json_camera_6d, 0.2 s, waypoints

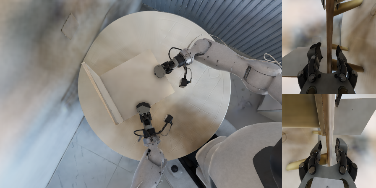R 72 -93 1056, -86 51 -4, 0 -9 -100, 45. L 6 51 1037, -25 -97 8, 1 8 100, 45. Camera 1194, 0 -9 -100
{"right": {"position": [0.072, -0.093, 1.056], "rotation": [0.515, 0.854, -0.076, -0.001, -0.088, -0.996], "gripper": 0.045}, "left": {"position": [0.006, 0.051, 1.037], "rotation": [0.969, -0.246, 0.012, 0.008, 0.079, 0.997], "gripper": 0.045}}

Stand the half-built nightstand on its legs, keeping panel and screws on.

{"right": {"position": [0.082, -0.099, 1.055], "rotation": [0.515, 0.854, -0.075, 0.002, -0.089, -0.996], "gripper": 0.070}, "left": {"position": [0.006, 0.063, 1.037], "rotation": [0.968, -0.249, 0.013, 0.007, 0.078, 0.997], "gripper": 0.070}}
